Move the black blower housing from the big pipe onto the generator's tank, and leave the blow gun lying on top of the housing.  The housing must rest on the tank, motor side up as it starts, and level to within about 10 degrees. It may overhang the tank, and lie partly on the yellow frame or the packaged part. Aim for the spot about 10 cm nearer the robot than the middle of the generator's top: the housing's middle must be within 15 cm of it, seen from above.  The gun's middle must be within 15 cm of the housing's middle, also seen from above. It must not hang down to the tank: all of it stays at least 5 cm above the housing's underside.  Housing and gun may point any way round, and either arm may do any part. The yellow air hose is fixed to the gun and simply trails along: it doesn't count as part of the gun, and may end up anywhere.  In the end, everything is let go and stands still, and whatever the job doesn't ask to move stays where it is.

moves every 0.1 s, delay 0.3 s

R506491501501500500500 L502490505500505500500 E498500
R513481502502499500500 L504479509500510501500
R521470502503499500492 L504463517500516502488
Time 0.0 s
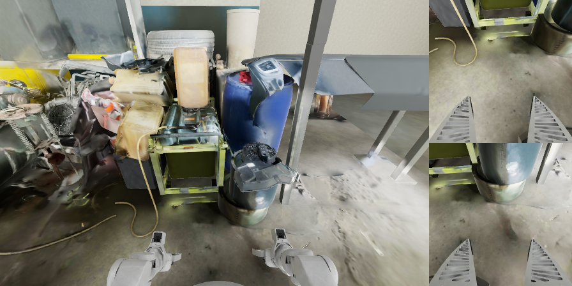C533 R560712350500586551600501499119e551607232 L445714348498587550600503500119e435606231 E500533

R525463502504499500492 L503453521500521502488
R527460502504498500491 L500446526501523503486
R527460502504498500495 L501444527501524503492
R528459503504498499492 L503443528500525503488
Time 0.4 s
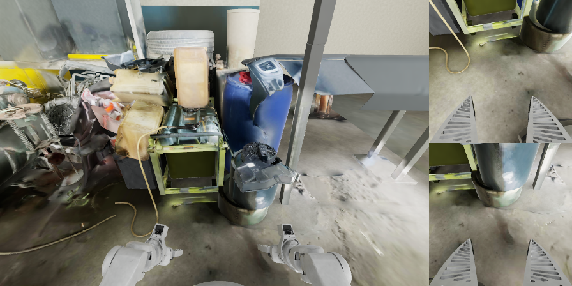C533 R568700353499584555600501499110e555607229 L449702353508587548598503478107e424603238 E500533

R527459503504498499495 L501442529501525503492
R526459503504498500492 L499440531502524503488
R526459503504498500495 L500440530501524503492
R526460503504498500492 L501439532502525503488
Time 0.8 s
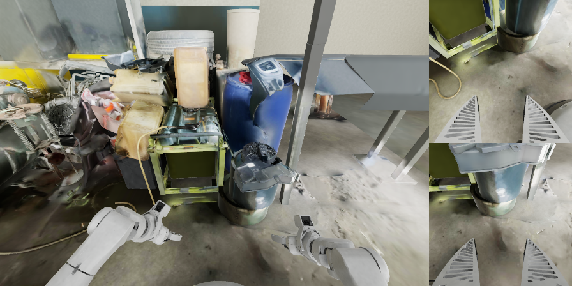C533 R580683355499580560600500502100e564606226 L453680361523588542584504446090e404591254 E500533

R526460503504498500494 L498438535503524503491
R526459503504498499492 L499438534502524503487
R526459504504498499495 L501437534502524503492
R524460504504498500492 L500434538503523502488
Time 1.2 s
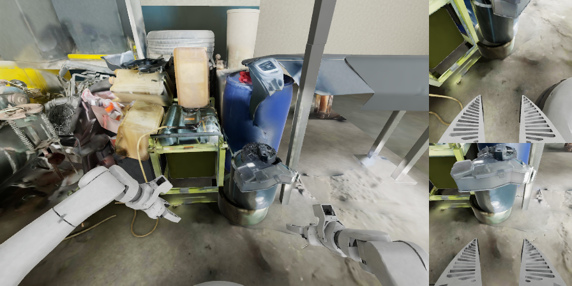C533 R590668356497576565600501503090e571606226 L456662369534588533562505422075e393574270 E500533

R524461504504498500495 L501434538503523502492
R518469503503499500495 L502438535503522502489e509452538
R513477503502499500500 L505441532503521501493e512443537
R505488502e513496500 L503448528504516500493
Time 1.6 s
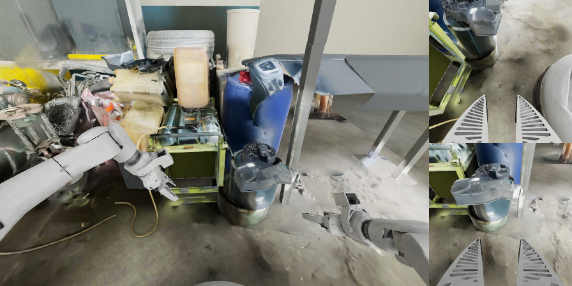C533 R601651358496572569600500505078e580604227 L458640378541590518531505405058e391554287 E500533

R501496501e509497498 L501455526504511500500
R502500499 L502476513502506500500
L501483510503502500500
L501495502
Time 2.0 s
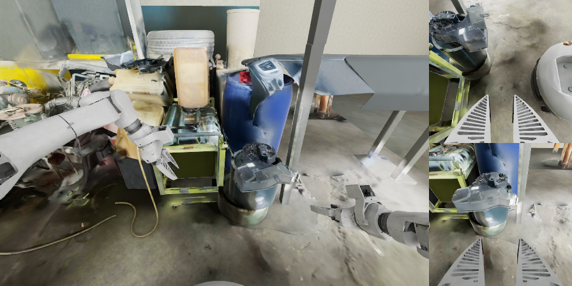C533 R605643359495570571600500507074e586602228 L460623386543590508505506400046e395537299 E500533

hold
hold
hold
B505502499
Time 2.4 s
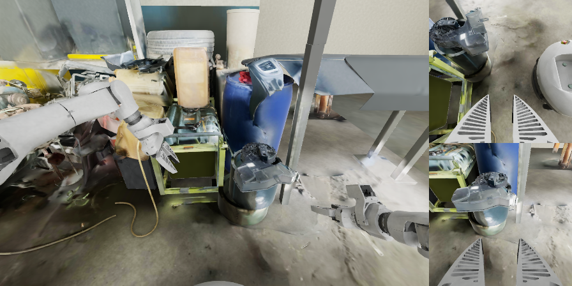C533 R606643359495570571600500507074e586602228 L460618389543590508501508400045e396531302 E500533

B509503499
B514505498
B517507498
B519508497
B520509497
B521509497
B521510497
B521510497
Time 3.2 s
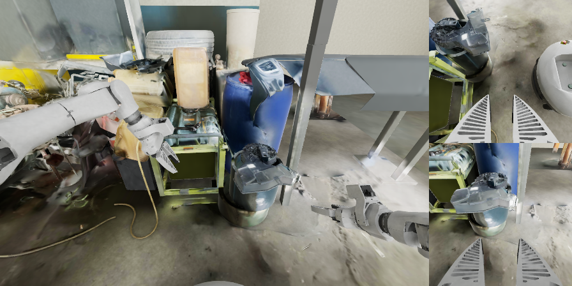C533 R606643359495570571600500507074e586602227 L460618389543590508501508400045e396531302 E500533

B521510497
B521509497
B521509497
B521509497
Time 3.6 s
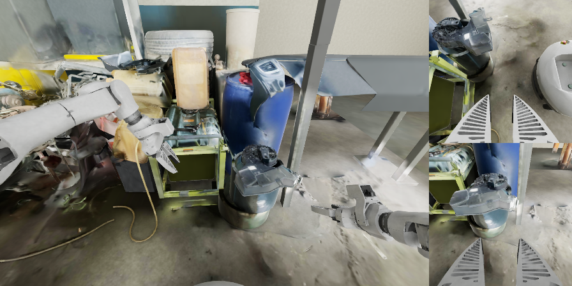C533 R606643359495570571600500507074e586602227 L460618389543590508501508400045e396531302 E500533

B520509497
B520509497
B520510497
B521510497
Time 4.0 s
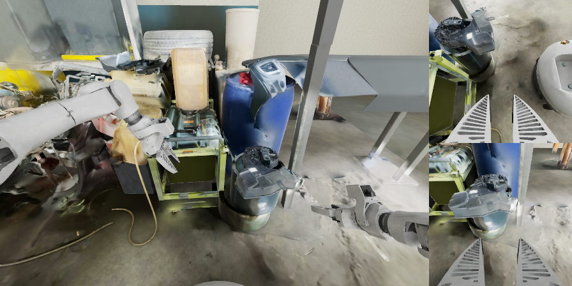C533 R606643359495570571600500507074e586602227 L460618389543590508501508400045e396531302 E500533

B521510497
B521509497
B521509497
B521509497
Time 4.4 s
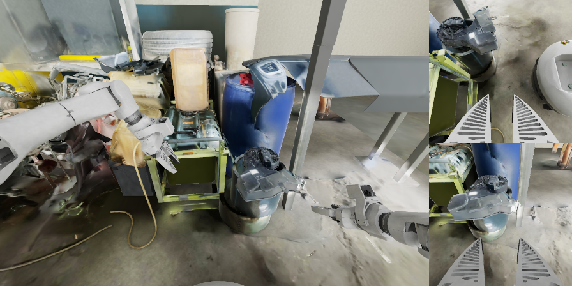C533 R606643359495570571600500507074e586602227 L460618389543590508501508400045e396531302 E500533

B521509497
B521509497
B520510497
B520510497
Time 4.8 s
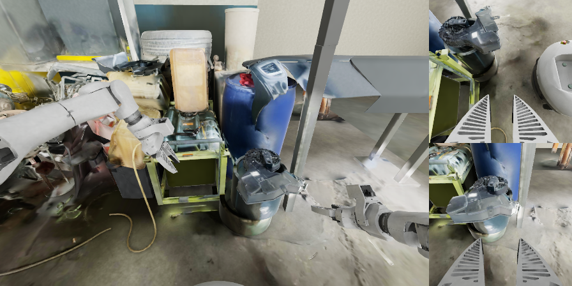C533 R606643359495570571600500507074e586602227 L460618389543590508501508400045e396531302 E500533

B520510497
B520509497
B521509497
B521509497
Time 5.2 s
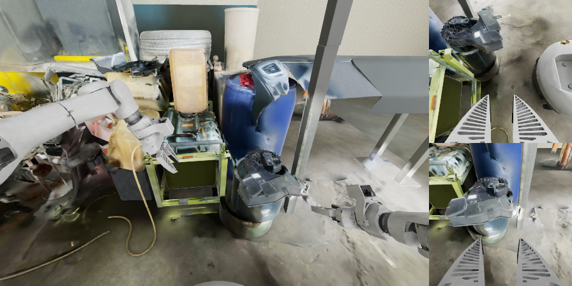C533 R606643359495570571600500507074e586602227 L460618389543590508501508400045e396531302 E500533

B521509497
B521509497
B521510497
B520510497
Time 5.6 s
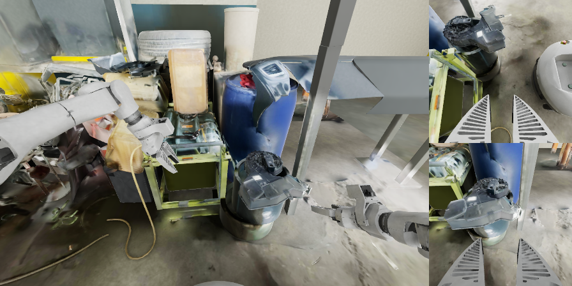C533 R606643359495570571600500507074e586602227 L460618389543590508501508400045e396531302 E500533

B520510497
B520509497
B521509497
B521509497
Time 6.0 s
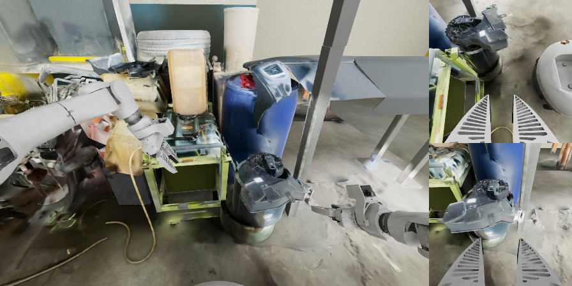C533 R606643359495570571600500507074e586602227 L460618389543590508501508400045e396531302 E500533

B521509497
B521510497
B521510497
B520510497
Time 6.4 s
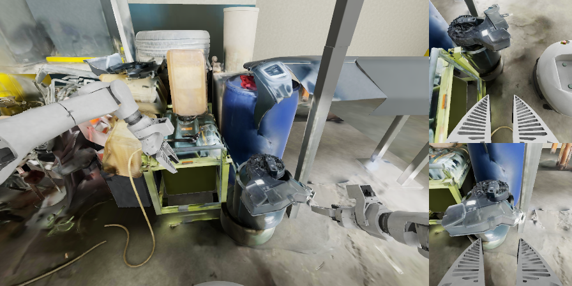C533 R606643359495570571600500507074e586602227 L460618389543590508501508400045e396531302 E500533

B520509497
B520509497
B521509497
B521509497
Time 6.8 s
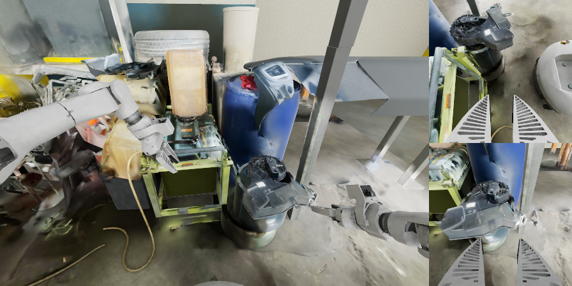C533 R606643359495570571600500507074e586602227 L460618389543590508501508400045e396531302 E500533

B521509497
B521510497
B520510497
B520510497
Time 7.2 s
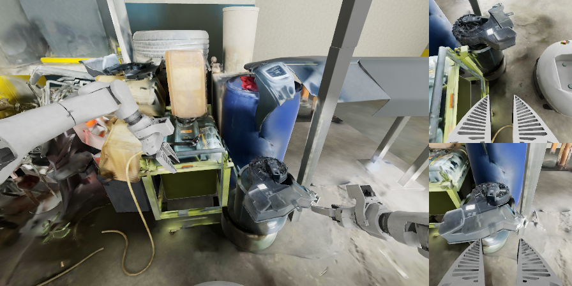C533 R606643359495570571600500507074e586602227 L460618389543590508501508400045e396531302 E500533

B520510497
B521509497
B521509497
B521509497
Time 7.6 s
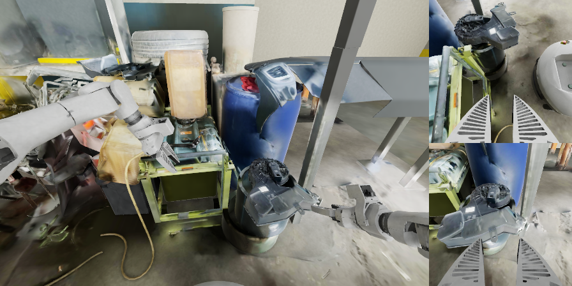C533 R606643359495570571600500507074e586602227 L460618389543590508501508400045e396531302 E500533

B521509497
B520509497
B520510497
B520510497
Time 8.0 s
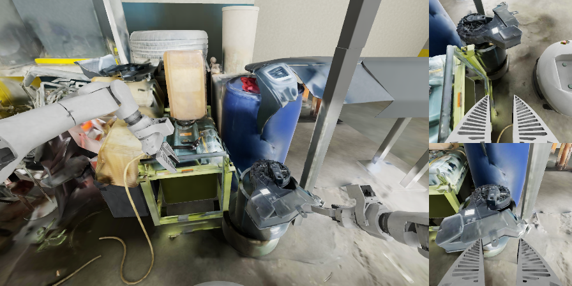C533 R606643359495570571600500507074e586602227 L460618389543590508501508400045e396531302 E500533

B521510497
B521510497
B521509497
B521509497
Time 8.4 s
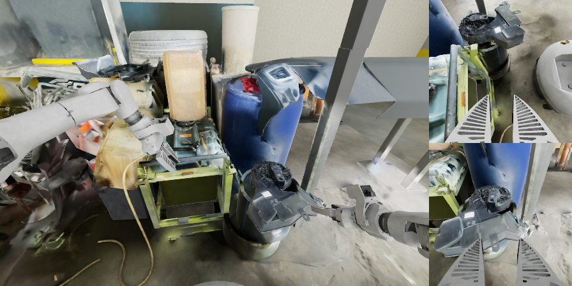C533 R606643359495570571600500507074e586602227 L460618389543590508501508400045e396531302 E500533

B520509497
B520509497
B520509497
B520510497
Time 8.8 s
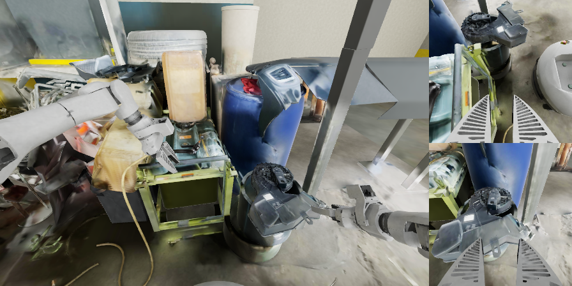C533 R606643359495570571600500507074e586602227 L460618389543590508501508400045e396531302 E500533

B521510497
B521510497
B521510497
B521509497
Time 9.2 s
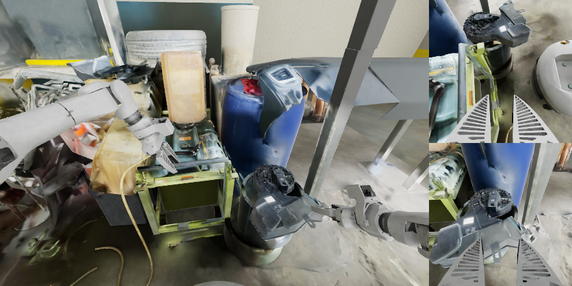C533 R606643359495570571600500507074e586602227 L460618389543590508501508400045e396531302 E500533

B521509497
B520509497
B520509497
B520510497
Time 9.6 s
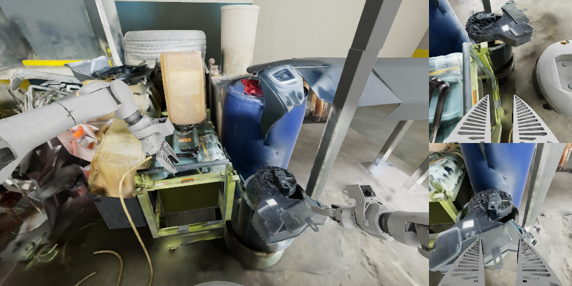C533 R606643359495570571600500507074e586602227 L460618389543590508501508400045e396531302 E500533

B520510497
B521510497
B521510497
B521509497
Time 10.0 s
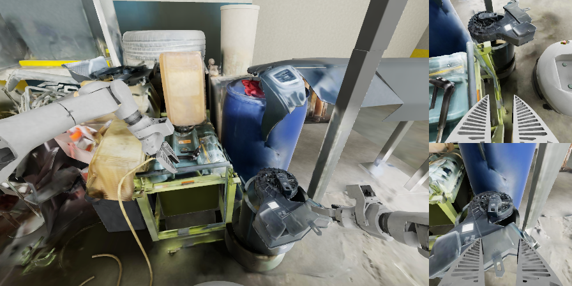C533 R606643359495570571600500507074e586602227 L460618389543590508501508400045e396531302 E500533

B521509497
B520509497
B520509497
B520510497
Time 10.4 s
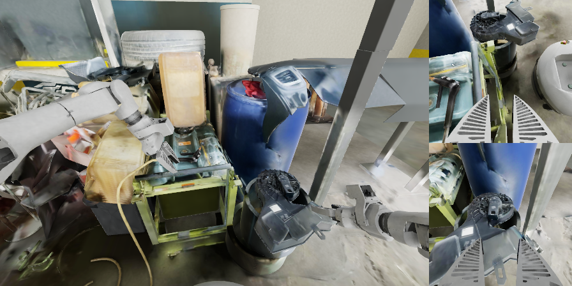C533 R606643359495570571600500507074e586602227 L460618389543590508501508400045e396531302 E500533

B520510497
B521510497
B521510497
B521509497
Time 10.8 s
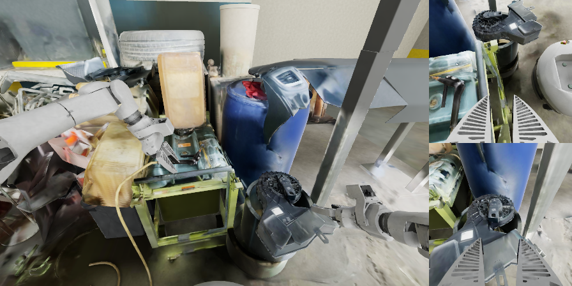C533 R606643359495570571600500507074e586602227 L460618389543590508501508400045e396531302 E500533

B521509497
B520509497
B520509497
B520510497
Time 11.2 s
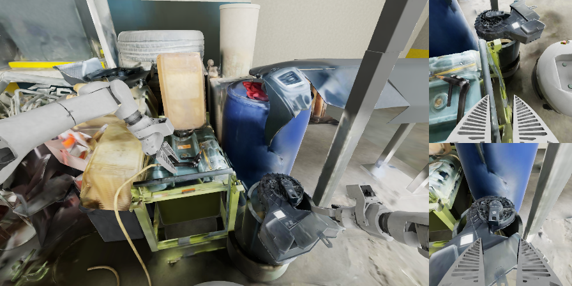C533 R606643359495570571600500507074e586602227 L460618389543590508501508400045e396531302 E500533

B520510497
B521510497
B521510497
B521509497
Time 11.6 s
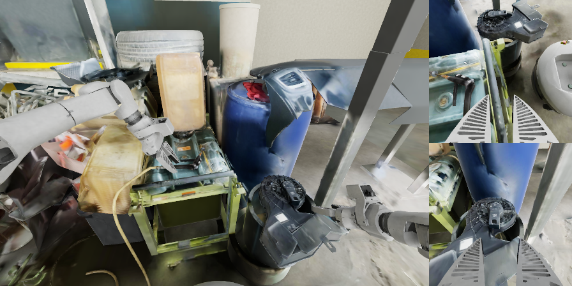C533 R606643359495570571600500507074e586602227 L460618389543590508501508400045e396531302 E500533

B521509497
B520509497
B520510497
B520510497
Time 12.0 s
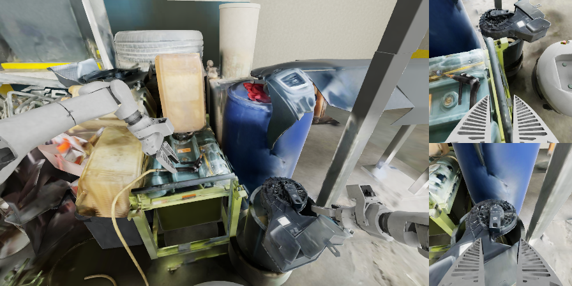C533 R606643359495570571600500507074e586602227 L460618389543590508501508400045e396531302 E500533

B520510497
B521510497
B521509497
B521509497
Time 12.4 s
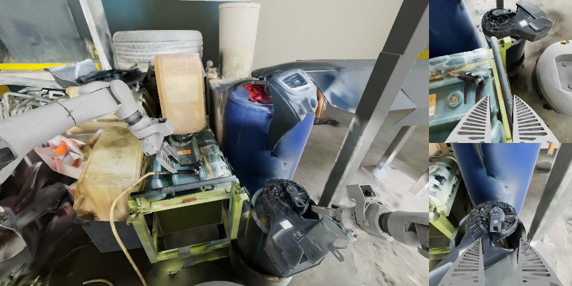C533 R606643359495570571600500507074e586602227 L460618389543590508501508400045e396531302 E500533

B521509497
B520510497
B520510497
B520510497
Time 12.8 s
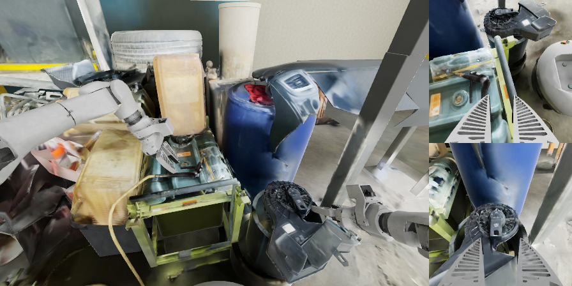C533 R606643359495570571600500507074e586602227 L460618389543590508501508400045e396531302 E500533

B520510497
B520509497
B521509497
B521509497
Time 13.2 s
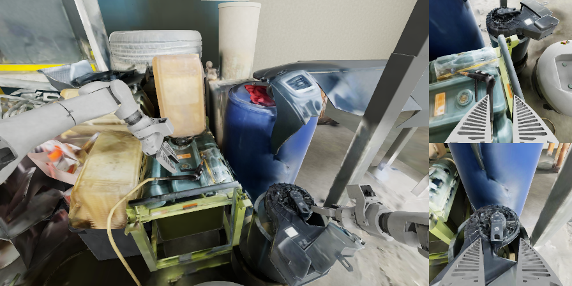C533 R606643359495570571600500507074e586602227 L460618389543590508501508400045e396531302 E500533

B521510497
B516508498
B511506499
B507504499
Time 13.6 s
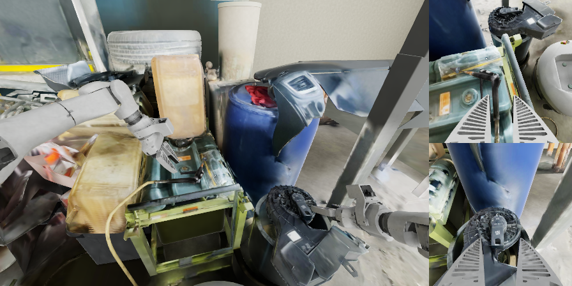C533 R606643359495570571600500507074e586602227 L460618389543590508501508400045e396531301 E500533

hold
hold
hold
hold
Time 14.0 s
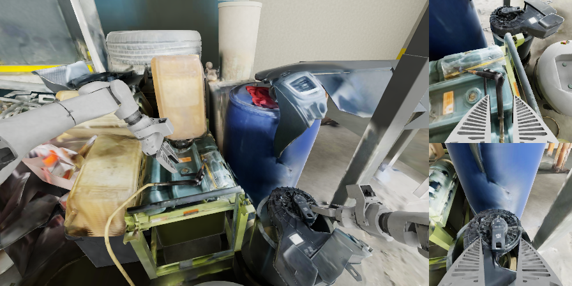C533 R606643359495570571600500507074e586602227 L460618389543590508501508400045e396531302 E500533

hold
R499511507 L502511502
R497522513 L504522504
R497530520 L506536505
R497534525501500499500 L506542506499499500500e512507511
R498529522 L505538504e512503510
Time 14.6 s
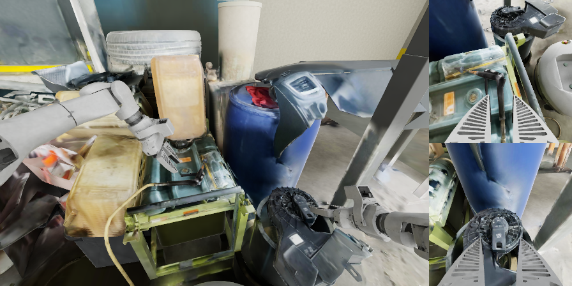C533 R605647360495571571600500507074e586602228 L461620390543590508501509400045e397532302 E500533

R499522518 L504522507
R500511511 L504510505
R500502505e504499503 L502505500
R500499502e505499501 L500502499
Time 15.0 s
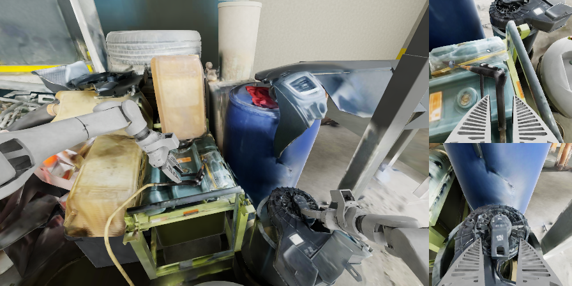C533 R603660368495571571600499507074e583604231 L463635392543590508502508400045e401535306 E500533

L500502499
L500502499
L500502499
L500502499
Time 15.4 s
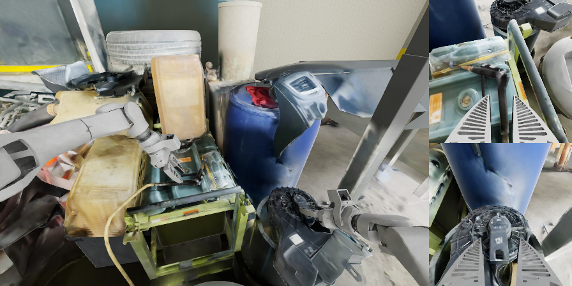C533 R604661370496570571600499507074e584604232 L464636393543590508502508400045e402536307 E500533

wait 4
R500501500 L499501500
L499502500
R500502500500499500500 L500503500
R500503500 L500503500
R499503500 L500503500e502492503
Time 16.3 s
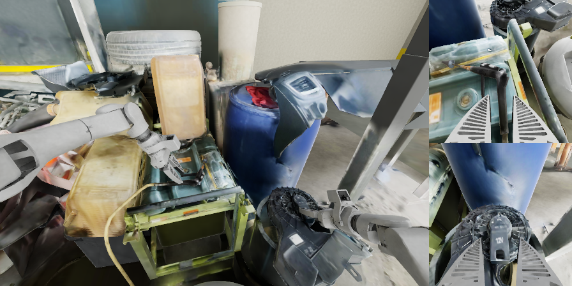C533 R603661370496570571600499507074e584604232 L463637392543590508502508400045e402536307 E500533

R499503500 L500503500e502490503
R499502500 L498495506
R499502500 L499496504
R499502500 L499499502
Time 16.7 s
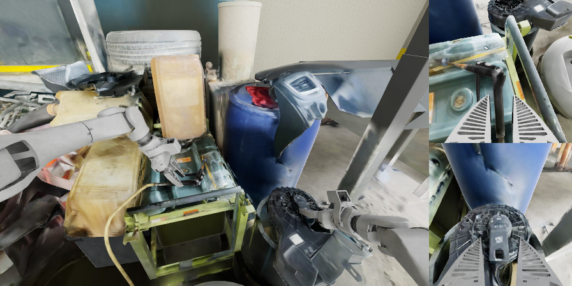C533 R604662370496570571600499507074e584604232 L464640391543590507502507400045e402535307 E500533

R499502500 L499500501
R499503500 L500501501
R500503499 L500501501e503492503
R501503499 L500502500e503491503
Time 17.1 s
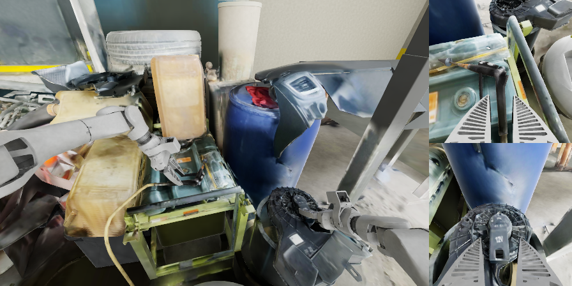C533 R603663370495570571600499508074e584604232 L463639392543590508502508400045e403534307 E500533

R501503500 L499495506
R500503500 L499497504
L499500502
R500501500
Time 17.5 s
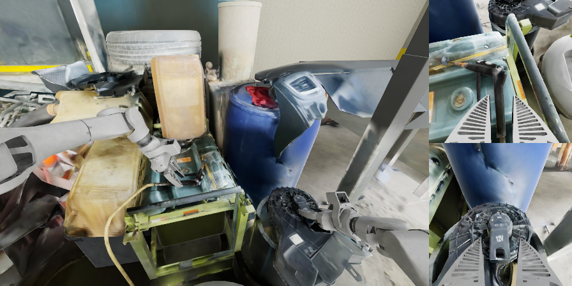C533 R603664370495570571600499508074e584604232 L463641392543590508502508400045e403533308 E500533

R501502500 L500501501
R501503500 L500502500
R500503500 L500503500e503494503
R500503500 L500503500e504493504
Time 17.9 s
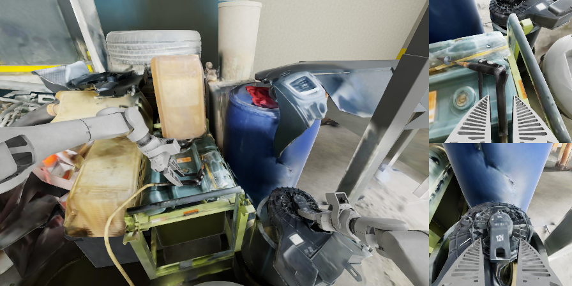C533 R603665370495570571600499508074e584604232 L463641392543590508502508400045e403532308 E500533

R501503500 L501495506
R501503500 L501497504
R501502500 L501499502
R501502500 L501500501
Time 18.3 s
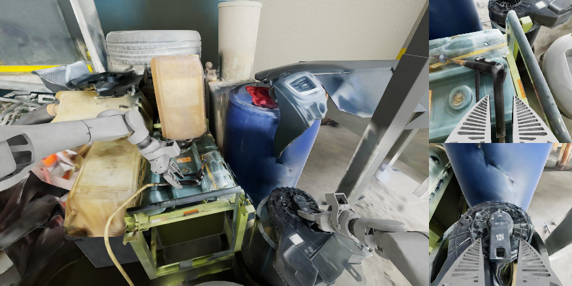C533 R603666370495570571600499508074e584604232 L463643392543590508502508400045e404531309 E500533

R501502500 L501501501
R501503500 L500502501
R500503500 L500502500
R500503500 L500502500
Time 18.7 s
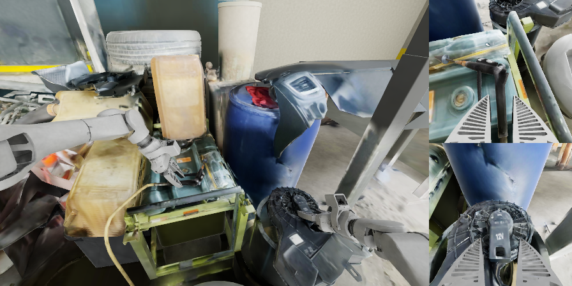C533 R603667370495570571600499508074e583604232 L463643392543590508502508400045e404531309 E500533

R501502500 L501503500e504496503
R501502500 L501503500e504496503
R501502500 L501496505
R501502500 L501497504
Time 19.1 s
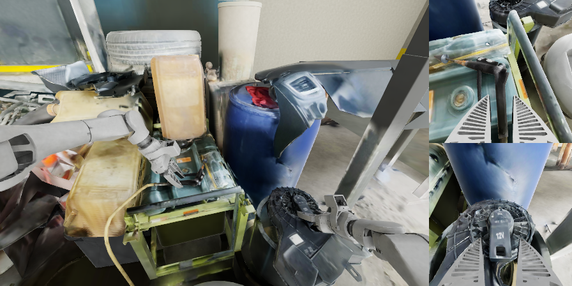C533 R603668370495570571600499508074e583604232 L463644391543590508502507400045e405531309 E500533

R501503500 L501499502
R501503500 L501500502
R501503500 L501501501
R501502500 L501502501
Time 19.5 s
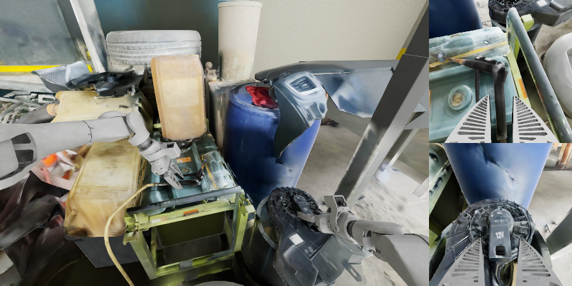C533 R603669370495570571600499508074e583604232 L463645392543590508502508400045e405531310 E500533

R500502500 L501502500
R500503500 L500502500
R501502500
R500500500
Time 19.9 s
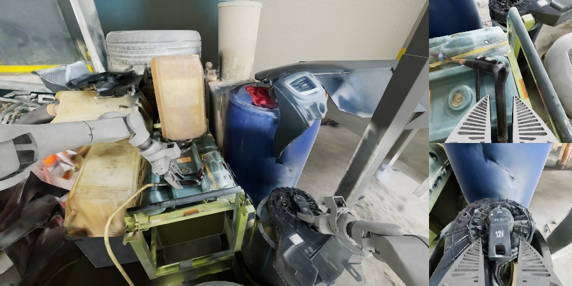C533 R603670370495570571600499508074e583604232 L463646392543590508502508400045e406531310 E500533

R500500500
hold
hold
hold
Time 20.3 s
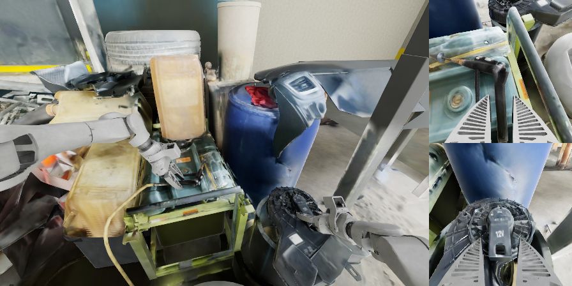C533 R603670370495570571600499508074e583604232 L463646392543590508502508400045e406531310 E500533

R501500500
R501499500 L500501500
R500499500500500500460 L500501500500500500460
R501499500500500500460 L500500500500500500460
R502500500500500500460 L500500500500500500474
R501500500500500500460 L500500500500500500474
R501500500500500500460 L500500500500500500474
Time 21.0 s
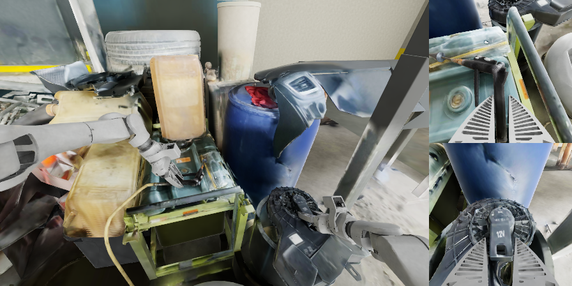C533 R602670371495570571600499508048e583604232 L463646392543590508502508400027e406531310 E500533

R501500500500500500460
R502490497 L500487500
R503480495 L500475499
R502465494 L496459500
